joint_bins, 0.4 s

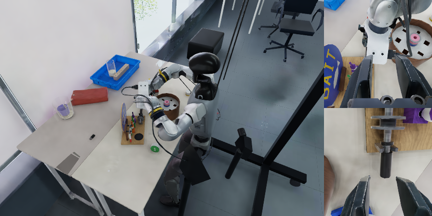R joints -98 -23 93 24 22 33 57, 347 11 69, 19 10 -98, 89 39 22, 30. L joints -71 90 -33 -14 -77 53 -50, 275 106 252, 32 -74 -59, -92 -40 1, 25. Camera -102 813 966, 26 -66 -70, -93 -38 1

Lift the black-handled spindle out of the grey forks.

128 128 128 128 127 127 128 94 128 128 128 128 127 129 129 78
